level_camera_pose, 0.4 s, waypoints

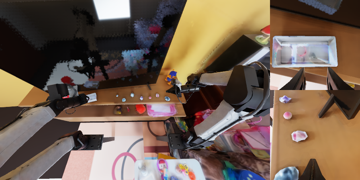R 261 527 309, -80 58 16, 21 1 98, 0. L -364 500 233, -3 83 55, 95 -16 28, 32. Camera 576, -1 85 52, 100 1 0
R565632327420558516521501598000 L409625308497583555595484528032

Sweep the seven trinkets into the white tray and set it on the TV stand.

R565632327420558516521502598000 L404624310497583556594484529075
